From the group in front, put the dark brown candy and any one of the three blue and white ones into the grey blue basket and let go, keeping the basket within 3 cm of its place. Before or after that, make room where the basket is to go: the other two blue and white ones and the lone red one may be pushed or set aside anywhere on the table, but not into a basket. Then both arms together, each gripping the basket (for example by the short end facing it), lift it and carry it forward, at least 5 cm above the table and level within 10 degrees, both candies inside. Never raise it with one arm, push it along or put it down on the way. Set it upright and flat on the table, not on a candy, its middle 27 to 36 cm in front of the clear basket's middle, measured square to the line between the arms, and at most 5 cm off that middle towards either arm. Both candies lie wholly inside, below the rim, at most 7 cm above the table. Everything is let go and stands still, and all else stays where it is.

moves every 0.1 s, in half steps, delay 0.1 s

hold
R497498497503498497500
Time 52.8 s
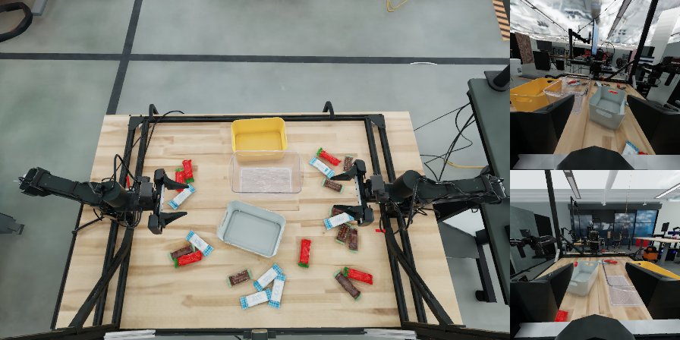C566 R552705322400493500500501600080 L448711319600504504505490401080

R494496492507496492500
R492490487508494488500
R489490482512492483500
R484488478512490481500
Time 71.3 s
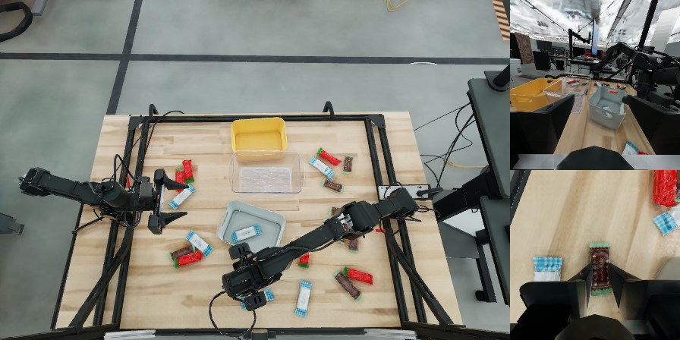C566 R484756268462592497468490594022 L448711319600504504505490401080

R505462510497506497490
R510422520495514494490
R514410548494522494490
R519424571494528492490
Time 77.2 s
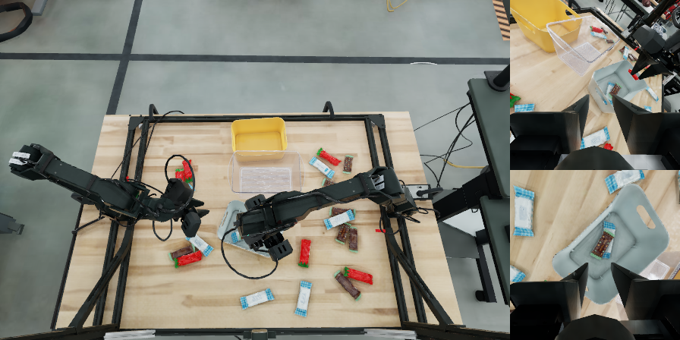C566 R504732299478598501449488585034 L460722315570568520556464426034

R522500497508470496500 L518514495479484527500
R520500498509470497500 L519514493477484526500
R520502496509472497500 L518514495478484524500
R513500498505482497500 L512508495487490515500
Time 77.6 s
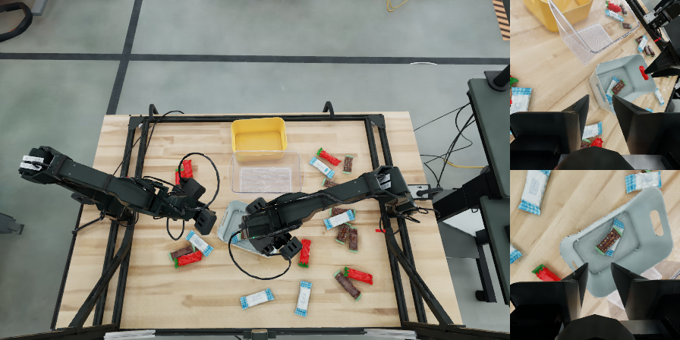C566 R508732299480598502434485574034 L463724314556581516569465437034

R511502497505484497500 L509508497489492513500
R511500497505480497500 L509508497486492517500
R513502500505480497500 L511508497486490517500
R513500498504482499500 L512508495487490515500
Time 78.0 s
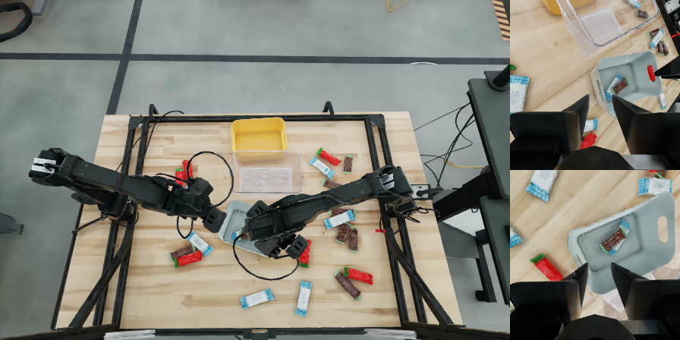C566 R510732298482598502424484563034 L465726314546588512577467445034

R513502498505484497500 L509508497489490515500
R511500499505484497500 L509508497487492515500
R509500499504486499500 L509506499490494512500
R509500499504488499500 L509506497491494510500
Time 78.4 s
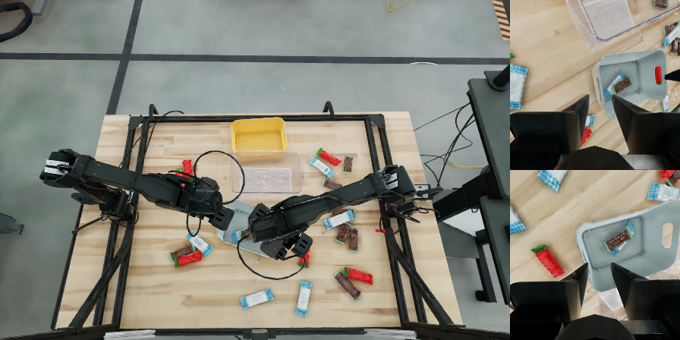C566 R513732298483598503417484554034 L467728313536593507583471453034

R509502499504488499500 L507506498493492510500
R509502499504486499500 L508504496490492512500
R509500499504486499500 L508504496490494512500
R507500498503488499500 L507506498491494510500
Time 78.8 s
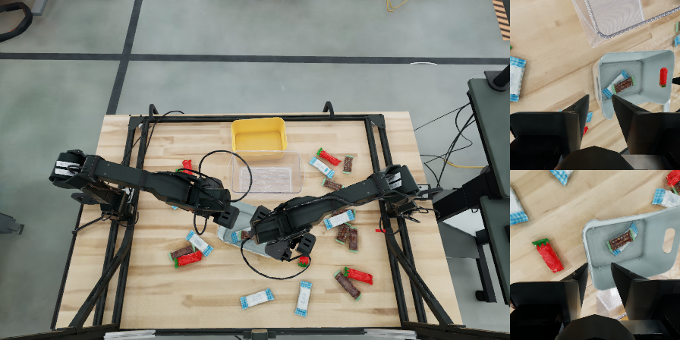C566 R514732298483598504413483546034 L469729312529596503588475459034

R508500501503488497500 L507506498493494510500
R509502499505488497500 L507506498492494512500
R509500497504488499500 L507504498490494512500
R509500497503488499500 L508504496491492510500
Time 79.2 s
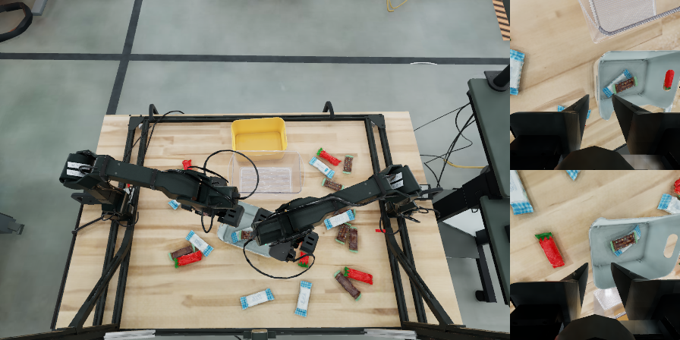C566 R516732297484599505409483537034 L470730312521598498591480464034

R509500499503488499500 L508504496491494510500
R504500501503492499500 L504504499496496507500
hold
hold
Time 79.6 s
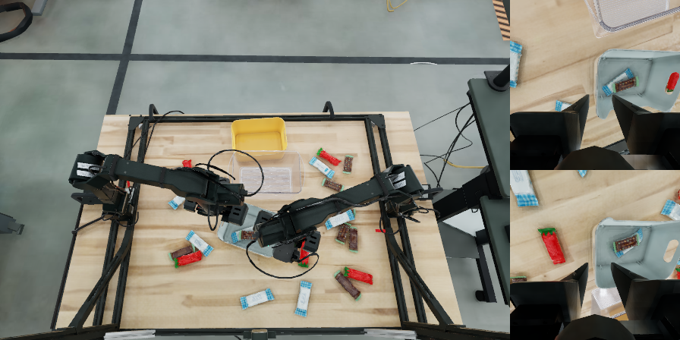C566 R517732297484599505406484531034 L471730311516599495593483468034

hold
hold
R500506500499500502490 L500508500500500500490
R500514500500500500490 L502514501500500500490
R500518500500500500493 L501516503500500500494
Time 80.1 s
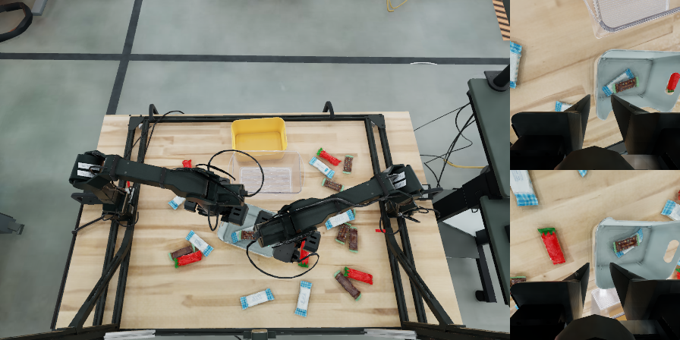C566 R517733297484599505407483531028 L471731311516599495593483468028

R500514500 L501516503
R502514501 L501514503
R500510500500500500491 L502512501500500500491
R500510500500500500492 L500512500500500500491
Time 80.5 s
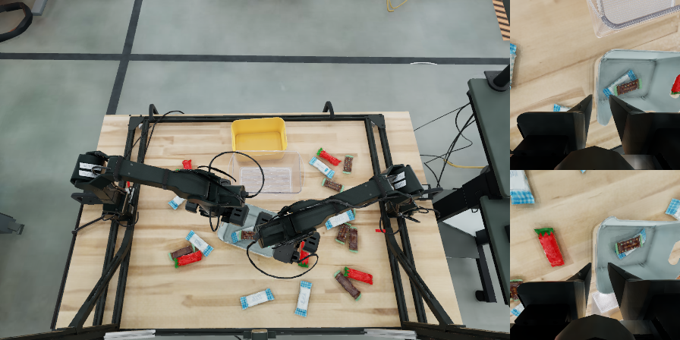C566 R517735297484599505407483531021 L472734312516599495593483468021

R500510500500500500495 L500512500500500500495
R501512498 L497512501
R500512500 L500510500
R500510500 L498510499
